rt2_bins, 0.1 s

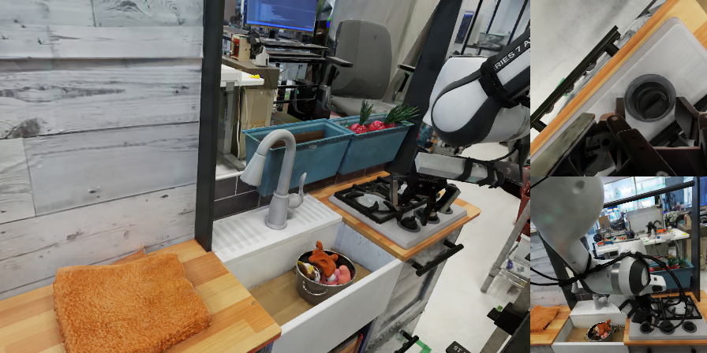R 608 -287 142, -1 0 -100, 69 72 -1, 52. Camera 314 394 519, 69 -57 -44, -58 -80 13

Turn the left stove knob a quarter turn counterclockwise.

0 128 128 128 128 128 128 108
